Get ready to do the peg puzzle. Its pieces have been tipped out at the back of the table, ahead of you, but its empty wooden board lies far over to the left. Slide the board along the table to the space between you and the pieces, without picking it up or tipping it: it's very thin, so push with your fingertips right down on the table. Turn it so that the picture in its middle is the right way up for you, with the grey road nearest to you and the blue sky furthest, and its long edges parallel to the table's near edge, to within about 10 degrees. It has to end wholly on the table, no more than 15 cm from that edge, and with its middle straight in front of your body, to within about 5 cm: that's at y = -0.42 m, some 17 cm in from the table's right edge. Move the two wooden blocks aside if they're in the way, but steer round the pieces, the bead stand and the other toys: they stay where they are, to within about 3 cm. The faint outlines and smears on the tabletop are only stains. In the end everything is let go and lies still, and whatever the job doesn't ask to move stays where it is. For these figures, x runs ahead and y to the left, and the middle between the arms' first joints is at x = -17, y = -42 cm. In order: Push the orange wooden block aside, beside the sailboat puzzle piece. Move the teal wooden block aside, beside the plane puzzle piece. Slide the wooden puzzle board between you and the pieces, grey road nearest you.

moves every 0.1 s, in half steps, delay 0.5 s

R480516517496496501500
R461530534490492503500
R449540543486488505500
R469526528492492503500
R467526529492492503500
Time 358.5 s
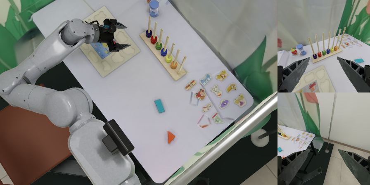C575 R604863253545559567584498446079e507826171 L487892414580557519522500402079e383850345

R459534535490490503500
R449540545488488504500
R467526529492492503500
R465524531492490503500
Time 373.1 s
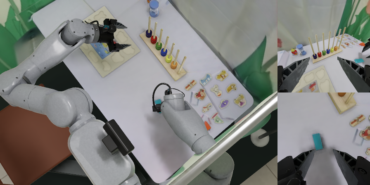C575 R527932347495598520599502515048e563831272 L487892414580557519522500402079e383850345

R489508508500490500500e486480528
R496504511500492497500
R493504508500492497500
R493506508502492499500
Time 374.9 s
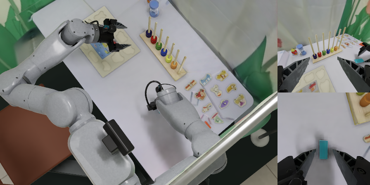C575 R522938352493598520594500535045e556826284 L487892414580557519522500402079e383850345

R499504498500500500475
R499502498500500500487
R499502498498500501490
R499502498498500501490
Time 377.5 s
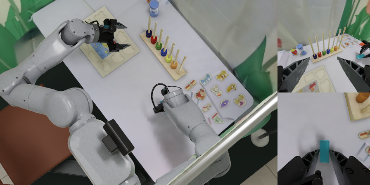C575 R531935349491598519591501541026e559821281 L487892414580557519522500402079e383850345

R570502487499490498490
R569514489500490497490
R566528485502490499490
R556532485500492500490
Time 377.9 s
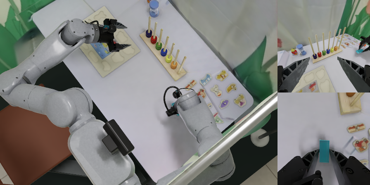C575 R544934346489598518588501548026e561818278 L487892414580557519522500402079e383850345

R530528490
R509524496
R496518498
R499514498
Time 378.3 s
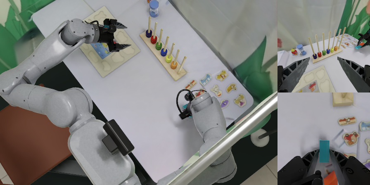C575 R557936344488598518583500555026e561819278 L487892414580557519522500402079e383850345

R500508500499498498514
R499506498499498498512
R497504500500500500508
R499504498
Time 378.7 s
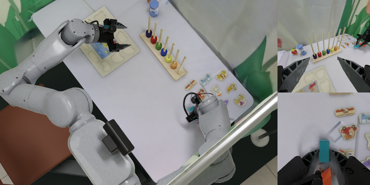C575 R561941343488598517583501556026e561822278 L487892414580557519522500402079e383850345

R499504498
hold
R499490498
R500476500
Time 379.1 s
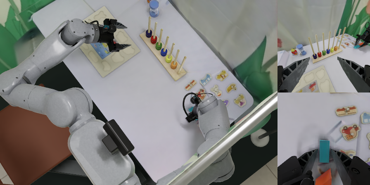C575 R561941343488598517583500556037e561822278 L487892414580557519522500402079e383850345

R504452495
R507434490
R508454494
R506480501
hold
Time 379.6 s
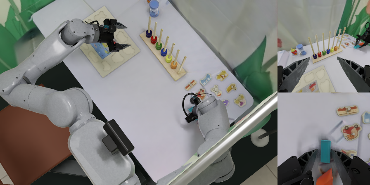C575 R561940343488598517583501556037e561820277 L487892414580557519522500402079e383850345

hold
hold
hold
hold
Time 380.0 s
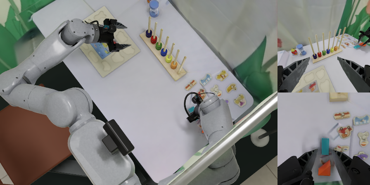C575 R561932341488598517583500556037e563814275 L487892414580557519522500402079e383850345

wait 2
R508476484506504501540 L508520507498492504460
R516452468511508504540 L514540515495482506460
R523442463511510504527 L521544512495482506460
R526446458511512504508 L521544512495482506460
R525448454512512506500 L521548512493480508466
R529452451511512504500 L520546513493480508484
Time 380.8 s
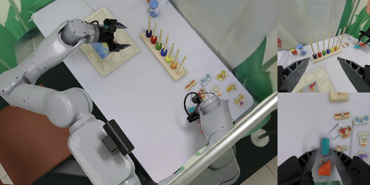C575 R561930340488598518583500556051e564812272 L487894415579558521525501403065e383851346

R529458449512512503500 L521544512494482505500
R530462443514512505500 L520548513494480505500
R529466441512512506500 L518548511495480506500
R530470440511512504500 L520546510495482506500
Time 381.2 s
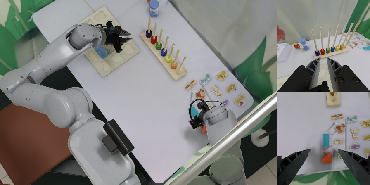C575 R565919332485595527587499550078e567805258 L490903418571563530539499408000e387855347

R531474437511512504500 L520548510492480506500
R531476437512512506500e487508405 L518548511492480506500
R531478437512512506500e483514403 L519546508494482505500e538526507
R529480439512514506500 L519548508495480506500e536524508
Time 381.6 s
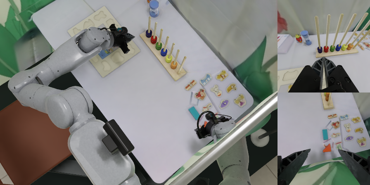C575 R570911322485592536590498543078e568801241 L493913422563568538553499415000e393862348

R527482443511512504500 L515546506496482508500
R517488462507508502500 L514528502497490502500
R516488471507506502500 L511524502497492502500
R513488470507504502500 L505526504498490504500
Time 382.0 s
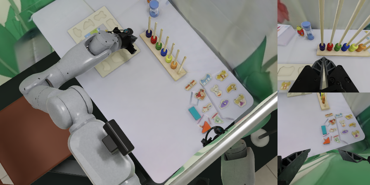C575 R576907309484588544593499536078e566800225 L496923424553573543565498424000e401870348

R515492469504506502500 L508524501497492502500e514504509
R512494476504506502500 L506520501497494502500e508496514
R511494482504504502500 L502514503498494504500
R508496484 L502512503
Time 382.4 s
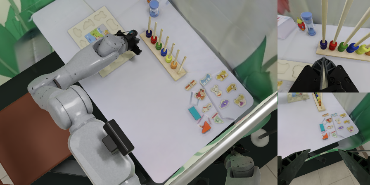C575 R579904301484585550595499531078e563803212 L498930426545576546572499431000e407873348

R509498486503502500500 L504510499498496501500
R506498488 L503510500
R506498488502504499500 L504510499e499490516
R507498490 L503510500498496501500e496488518
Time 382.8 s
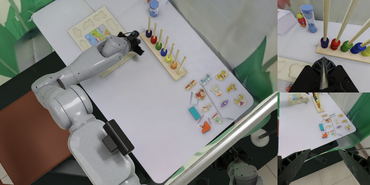C575 R582902296485583553596500527078e560804206 L499934426541578548576500435000e410875349

R504498489501502502500 L500508503
R503500490 L501504502
R504500495
hold
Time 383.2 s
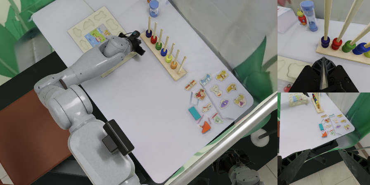C575 R583901294486582555597500526078e558805204 L500936426540578548577499436000e411875350

hold
hold
hold
hold
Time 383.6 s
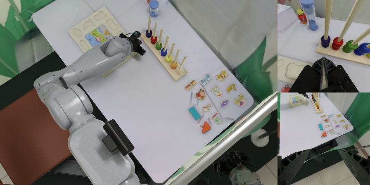C575 R583901292485582555597500525078e558806202 L500937427539579548578500437000e411874351

hold
hold
hold
L500514497e503502498
L498540491e504506495
L498546487e504506492
L498526491e504504495
L500506497
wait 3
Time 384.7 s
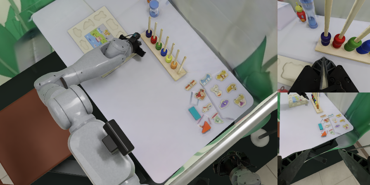C575 R583901292486582555597500525078e557806202 L499943425539579548578500437000e411875351

L501504502
L500508500
L499506498
L498506497
L498506497
L498506497
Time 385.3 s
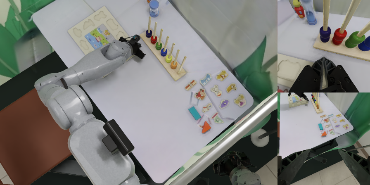C575 R583901292486582555597500525078e557806202 L499944425539579548578500437000e412875351

L498506497
L498506497
L498506497
L498506497
L498506497
L498506497
L498506497
L498506497
L498506497
L495504494
L491500492
L489502488
L488502491
L486502491
L484502489
L483502488
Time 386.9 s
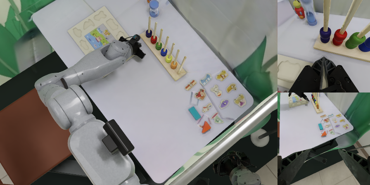C575 R583901292486582555597500525078e557806202 L499944425539578548578500437000e411875350

L482502486
L478502484497502502500e478486501
L477502482e475484504
L473502480
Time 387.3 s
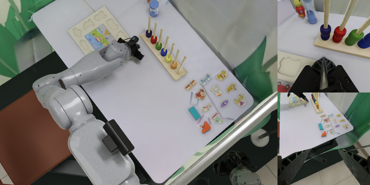C575 R583901292486582555597500525078e557806202 L497944423539578548578500437000e409874349

L470502477498502504500
L466502475496504505500
L465502476
L463502477497504502500
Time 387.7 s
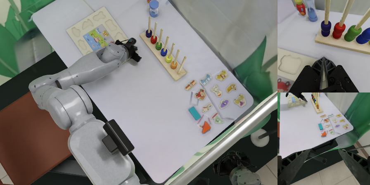C575 R583901292486582555597500525078e557806202 L494944420539579547577499437000e405873348

L462502476
L460502477498502504500
L462502476497504502500
L462502479497504502500
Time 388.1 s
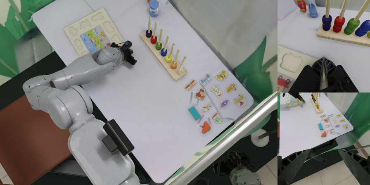C575 R583901292486582555597500525078e557806202 L488944416538580545576500435000e400870346

L458502481496502505500
L460502483
L460502483497504502500
L458502484497504502500
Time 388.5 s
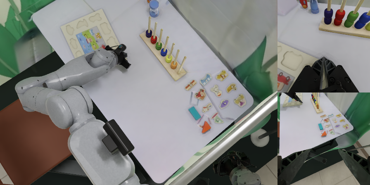C575 R583901292486582555597500525078e557806202 L481943411539581543574500433000e394865344

L456502485496504505500
L458502487496504505500
L460502490
L471502494
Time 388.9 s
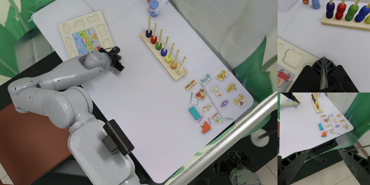C575 R583901292486582555597500525078e557806202 L474943408539583541573499432000e389861342

L475502494500502503500
L475502494
L476502495498502504500
L479502496
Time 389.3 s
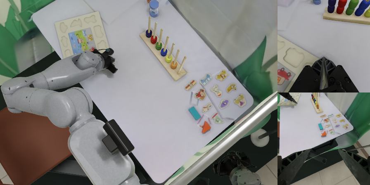C575 R583901292486582555597500525078e557806202 L467943405538584538572499430000e384856341

L485502496
L486502498
L485502496
L483502498
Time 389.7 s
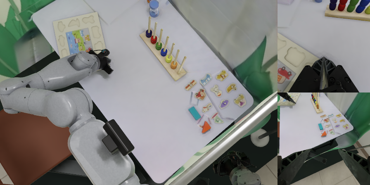C575 R583901292486582555597500525078e557806202 L463943405538585537571499429000e382853339

L483502498500502503500
L489502498
L492502499
L494502499
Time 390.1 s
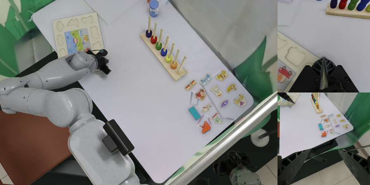C575 R583901292486582555597500525078e557806202 L460943404538585537570499429000e381851339

L494502499
L497502500
L497502500
hold
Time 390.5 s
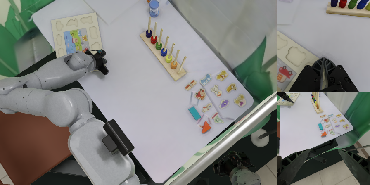C575 R583901292486582555597500525078e557806202 L459943404538585536570500429000e380850339

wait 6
L493502498
L488500497
L481500494
L480502493
L480502493
L478502491
L477500492
L477502492
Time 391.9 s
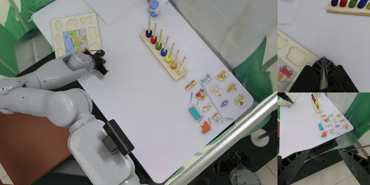C575 R583901292486582555597500525078e557806202 L457943403537585536570500428000e380849338

L477502492
L477502492
L486498495
L498496497
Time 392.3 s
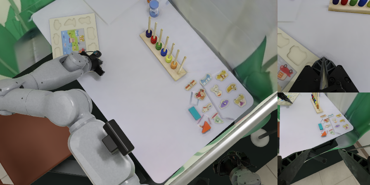C575 R583901292486582555597500525078e557806202 L453943402537585536570500428000e378847336

L504484499
L510474500
L488472524500486497500
L463478540500474497500
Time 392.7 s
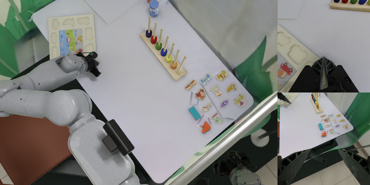C575 R583901292486582555597500525078e557806202 L449943401537585536570500428000e377844335

L458484541503476498500
L458486541503476498500
L452486546502472499500
L459486543503476498500
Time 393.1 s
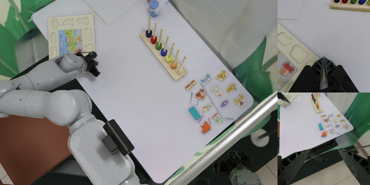C575 R583901292486582555597500525078e557806202 L448941402535586537572500431000e376844333

L461486544503476498500
L453488547503470498500
L461486544503474498500
L461488541502476496500
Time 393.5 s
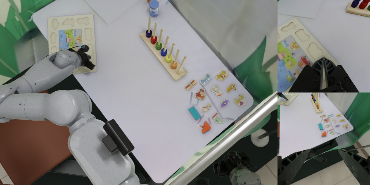C575 R583901292486582555597500525078e557806202 L437939410527586543584501446000e376846329

L453488547503472498500
L457492542503476498500
L461492544502476496500
L451492549503470498500
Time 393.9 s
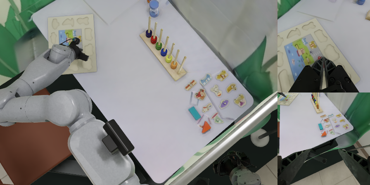C575 R583901292486582555597500525078e557806202 L428937417519586548592501462000e378849327

L461490544503476498500
L461494541503476498500
L451494549503472498500
L462494543503476498500
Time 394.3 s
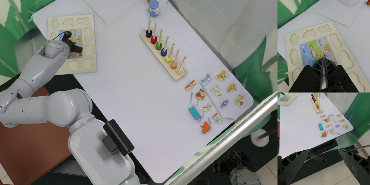C575 R583901292486582555597500525078e557806202 L417936425510586551598501479000e380853327

L461494544503476498500
L454496549503472498500e513508535
L459496545503476498500e509504533
L461498544503476498500
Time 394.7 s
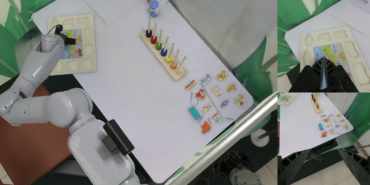C575 R583901292486582555597500525078e557806202 L407936433500585552600501498000e383857329

L458500544503474498500
L462496543503476498500
L481494529503486498500
L486496525503490498500
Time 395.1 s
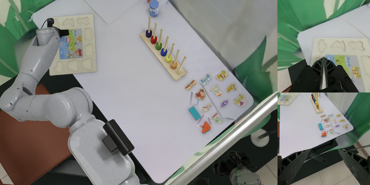C575 R583901292486582555597500525078e557806202 L397936441490585552599502516000e386860334

L482498523503488498500
L484498525503488498500
L488498521503490498500
L493498518502492499500
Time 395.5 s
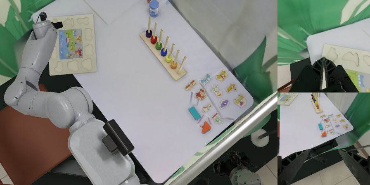C575 R583901292486582555597500525078e557806202 L389937447483585550595501530000e389862340

L495498514502494499500
L496498515502494499500
L495498514502494499500
L498496514
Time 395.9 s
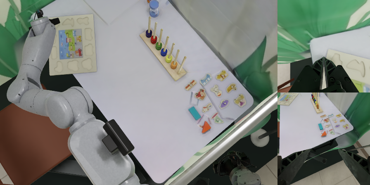C575 R583901292486582555597500525078e557806202 L385938451479584550593501538000e391863343

L497498512503496498500
L500498510
L505496506
L506496508
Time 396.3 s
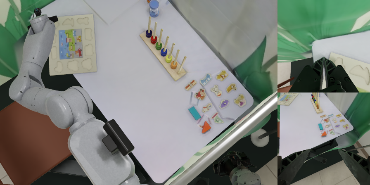C575 R583901292486582555597500525078e557806202 L383938452477584548591501542000e392863345

L506496508
L506496505
L506496505
L505496504
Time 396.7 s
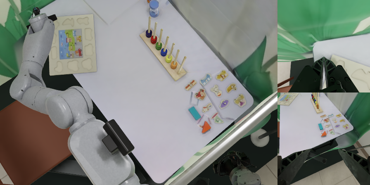C575 R583901292486582555597500525078e557806202 L381938453476584548590501543000e393863346

L502498503
hold
hold
hold
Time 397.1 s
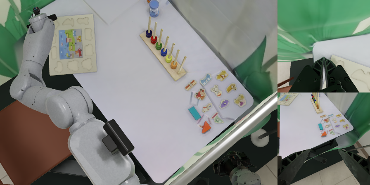C575 R583901292486582555597500525078e557806202 L382938454476584549590501543000e393863347

hold
L500520497
L500540493
L500536490
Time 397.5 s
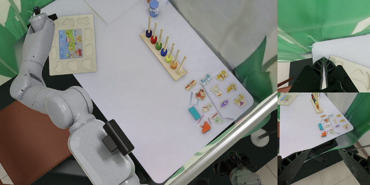C575 R583901292486582555597500525078e557806202 L382938454476584549590500543000e393863347

L500520493
L500510497
L499508498
L503506498
L506504498
L512504499
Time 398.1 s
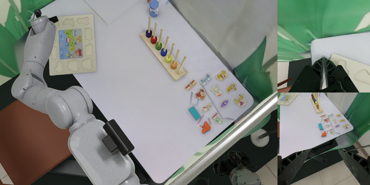C575 R583901292486582555597500525078e557806202 L382943453477584549590499543000e394864347

L516504498
L519504498
L520504500
L521504502497504500500
